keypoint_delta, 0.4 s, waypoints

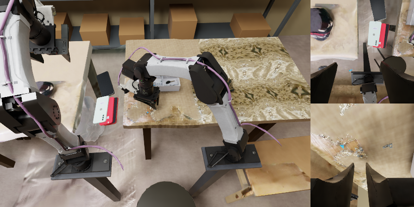R 7 745 483, 1 100 -1, 32 0 95, 22. L -340 473 498, -5 88 47, 100 1 8, 87. Camera 777, 1 83 55, 100 -1 0

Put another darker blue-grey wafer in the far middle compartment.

R497522501499500497502500505 L500500500504500500495499500
